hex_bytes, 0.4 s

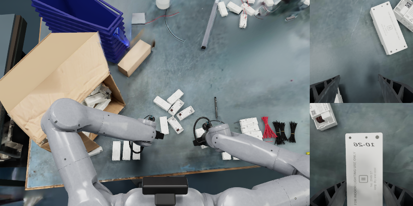R 249 1118 238, -5 98 18, 96 0 28, 37. L -10 1122 266, 6 97 22, 97 -1 -24, 45. Camera 1220, 1 93 36, 100 -1 0

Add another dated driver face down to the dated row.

5FB9ED8797A97F99C3B7E9FE9A480E78F8209A65DE
